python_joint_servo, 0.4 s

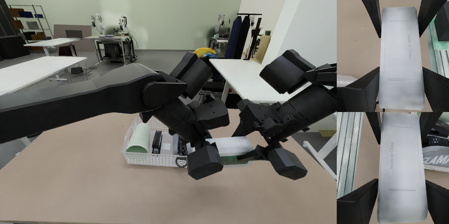R joints 32 88 82 -60 -21 -58, 270 -169 200, 13 51 -85, 99 2 16, 49. L joints -57 128 128 -50 18 29, 273 -104 200, 8 -67 -73, -99 -1 -10, 43. Camera 33 13 468, 83 -2 -56, -1 -100 1
right.servo_j([0.551, 1.543, 1.428, -1.040, -0.373, -1.005])
right.gripper.move(0.049)
left.servo_j([-0.989, 2.239, 2.237, -0.876, 0.308, 0.498])
left.gripper.move(0.043)

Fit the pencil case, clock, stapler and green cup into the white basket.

right.servo_j([0.509, 1.516, 1.465, -1.120, -0.392, -1.052])
right.gripper.move(0.085)
left.servo_j([-0.987, 2.242, 2.235, -0.877, 0.305, 0.498])
left.gripper.move(0.022)
